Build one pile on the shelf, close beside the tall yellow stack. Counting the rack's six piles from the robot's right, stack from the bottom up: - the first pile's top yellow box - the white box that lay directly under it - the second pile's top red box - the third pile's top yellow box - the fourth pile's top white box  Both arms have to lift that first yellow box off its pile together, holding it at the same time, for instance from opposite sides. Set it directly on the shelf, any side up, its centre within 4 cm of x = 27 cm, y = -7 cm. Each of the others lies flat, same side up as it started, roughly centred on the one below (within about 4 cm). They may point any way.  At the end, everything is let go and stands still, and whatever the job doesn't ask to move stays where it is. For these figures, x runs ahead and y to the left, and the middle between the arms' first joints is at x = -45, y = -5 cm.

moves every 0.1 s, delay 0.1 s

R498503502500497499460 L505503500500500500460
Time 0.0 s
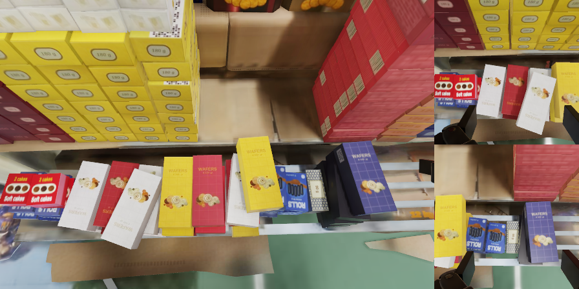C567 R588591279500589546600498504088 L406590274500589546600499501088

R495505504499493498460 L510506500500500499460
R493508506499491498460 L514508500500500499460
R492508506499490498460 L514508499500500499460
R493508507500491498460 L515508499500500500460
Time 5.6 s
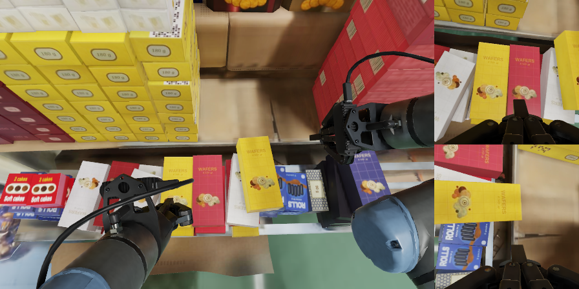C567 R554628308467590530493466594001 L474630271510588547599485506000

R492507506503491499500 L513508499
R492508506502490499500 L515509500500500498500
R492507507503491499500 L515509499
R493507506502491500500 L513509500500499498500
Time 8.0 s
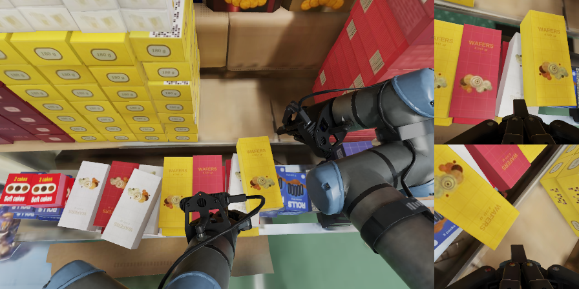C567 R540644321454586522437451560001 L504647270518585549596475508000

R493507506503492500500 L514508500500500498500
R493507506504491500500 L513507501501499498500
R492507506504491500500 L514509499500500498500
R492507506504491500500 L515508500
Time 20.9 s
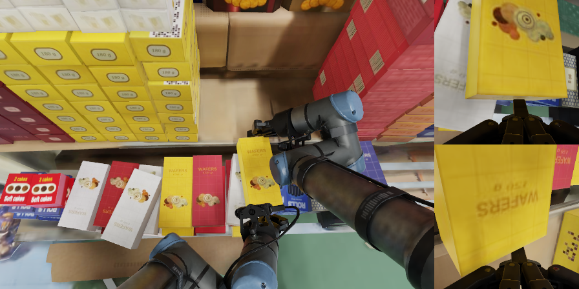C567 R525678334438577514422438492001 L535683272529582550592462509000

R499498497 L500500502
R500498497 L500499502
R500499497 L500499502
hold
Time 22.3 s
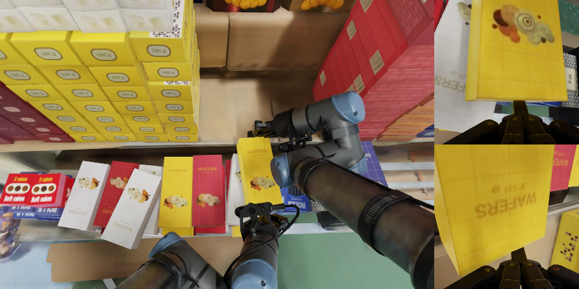C567 R525676333437577514422438491001 L535682272529582549592463509000

R496484496498500495500 L497477501501500496500
R496491498499500496500 L497483503501500496500
R498497498 L498492503
R499502498 L499499503
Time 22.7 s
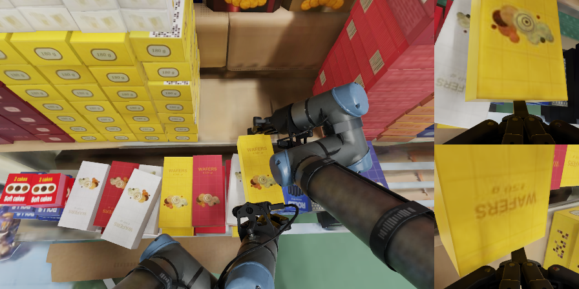C567 R524670333441579514419441492001 L535676272532581549591459508000

R499503498 L499499503
R499502498 L499499503
R499502498 L500499503
R499502498 L500499503
R499503498 L500499503
R496503503 L496499508
R493503508 L493499513
R491503512 L491499517
R492503511 L491499516
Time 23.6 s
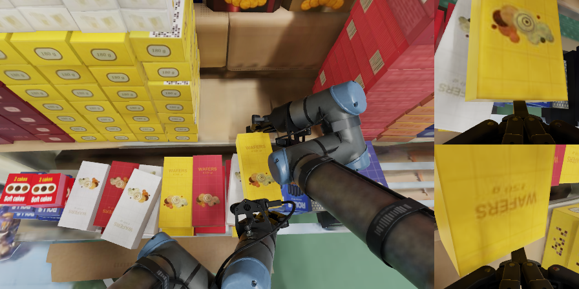C567 R523670335441579515420441491001 L533676274532581549591459508000

R492503512498501500500 L491500517
R492504512 L490500517500501500500
R491504512 L490500517
R491504512 L490499517
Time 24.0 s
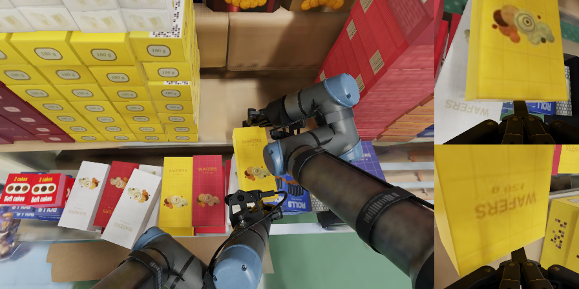C567 R520670340441579515420441493001 L530676279532581549591459508000

R491504512 L491498517
R494504508 L494498513
R494504508499501499500 L494499513
R493504509 L493499514
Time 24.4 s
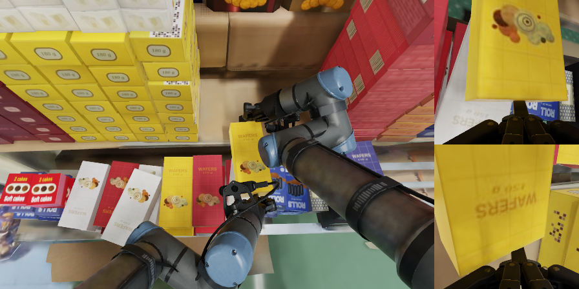C567 R518670344441579515420441493001 L527676283532581549591459507000

R491504512 L490500517501501500500
R491504512 L490500517
R491504512 L490500517
R491504512499501500500 L490499517
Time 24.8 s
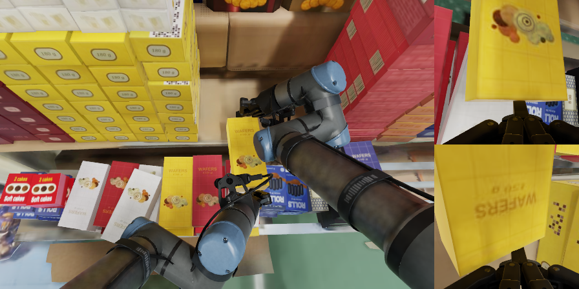C567 R515670349441579515419442493001 L524676288533581549591459506000

R491504511 L491499516
R491504512 L491499517
R491504512 L491500517
R491505512 L490500517500501500500
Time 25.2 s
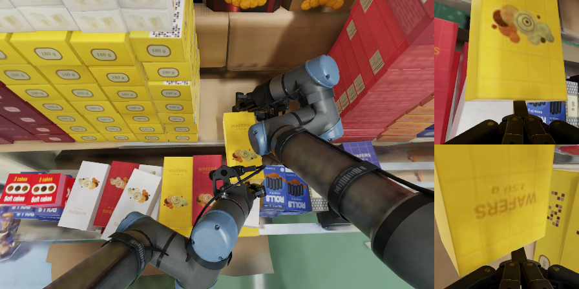C567 R513670354441579516419441494001 L521676293533581549591459506000

R491504512 L490500517
R491504512499501500500 L490499517
R491504512 L490499517
R492505511 L490499516
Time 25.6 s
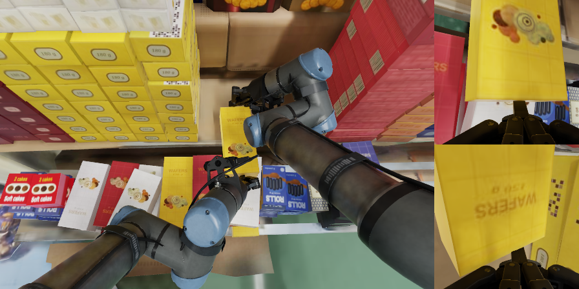C567 R510670359441579517419441494001 L518677298533581548591459505000

R491505512 L490499517
R491504512 L491500517501501500500
R491504512498501500500 L490500517
R491504512 L490500517
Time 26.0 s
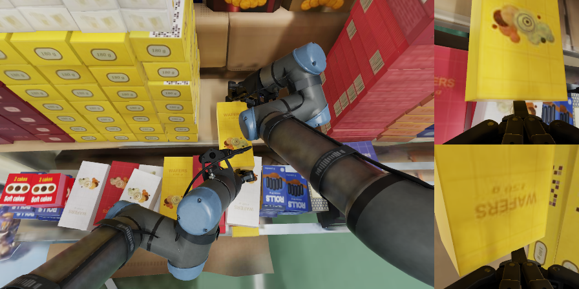C567 R507671364441579517419441495001 L515677303534581548591459505000

R491505512 L490499517
R490505512 L491499517
R491505511 L491499516
R491504512499501500500 L491499517500501500500
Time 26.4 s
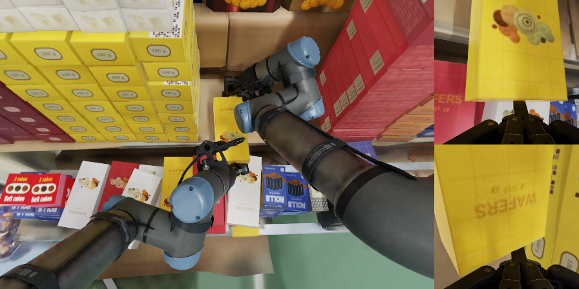C567 R505671369441579517419441496001 L512677307534581548591459504000

R491504512 L490500517
R491504512 L490500517
R491505511 L490500517
R491505512 L490500517
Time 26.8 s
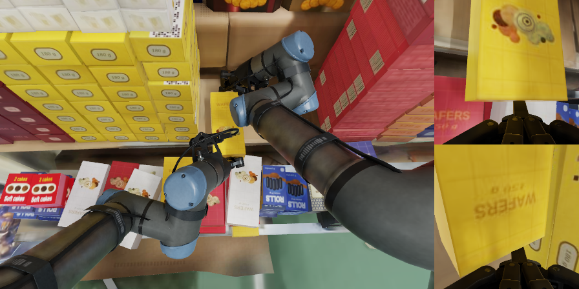C567 R502671374441579518419441497001 L509677312534581547591459503000

R490505512 L490499517501501500500
R492505509499501500500 L491499514
R492507509 L492502514
R492510509 L492505514
